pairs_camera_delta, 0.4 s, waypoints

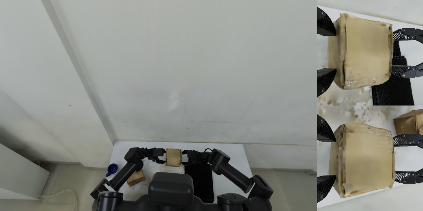R 189 415 1256, -61 30 73, 7 -90 43, 60. L 44 405 1261, 65 36 67, -6 90 -42, 59. Camera 1388, 0 -63 -78

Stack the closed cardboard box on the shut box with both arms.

R: position x=-68 y=-22 z=-39 rotation rx=-5.0 ry=-3.8 rz=-4.0 grip=-1 | L: position x=-60 y=-8 z=-45 rotation rx=-5.5 ry=-2.6 rz=-4.5 grip=+1
